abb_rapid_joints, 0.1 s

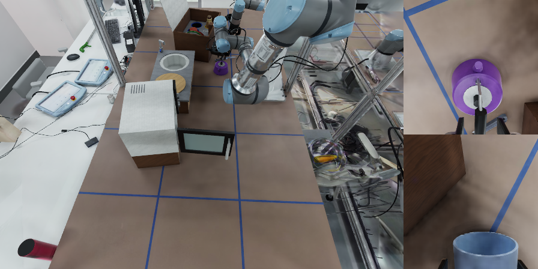R joints 10 -120 121 -56 90 141, 200 -533 39, 10 -16 -98, -87 -49 -1, 87. L joints -18 -150 -79 -104 -111 -153, 285 -184 122, -11 -32 -94, 94 -33 0, 46. Camera 380 1125 1014, 2 -57 -82, -100 -4 0
T_ROB_R: MoveAbsJ [10.1,-120.1,120.9,-55.6,89.7,141.1], vmax, fine, tool0;
T_ROB_R: g_MoveTo 87.4;
T_ROB_L: MoveAbsJ [-17.7,-149.9,-79.4,-103.6,-111.1,-152.7], vmax, fine, tool0;
T_ROB_L: g_MoveTo 46.4;

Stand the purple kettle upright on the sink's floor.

T_ROB_R: MoveAbsJ [8.5,-123.1,128.8,-63.0,87.4,142.5], vmax, fine, tool0;
T_ROB_R: g_MoveTo 87.6;
T_ROB_L: g_MoveTo 6.7;
